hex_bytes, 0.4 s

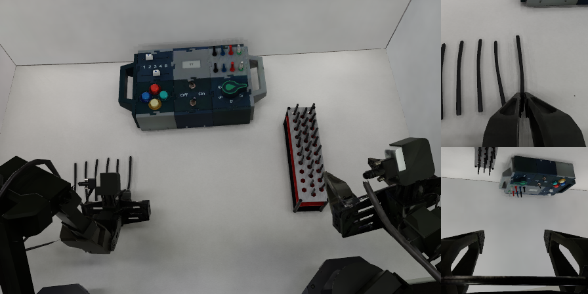R 188 545 218, -30 57 77, -95 -6 -32, 71. L -255 905 309, 1 68 74, 100 0 -1, 3. Camera 931, -2 90 43, 100 2 0

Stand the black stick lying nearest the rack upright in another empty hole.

8008008008008008000008197FF7F87FC7FD7F5FFF
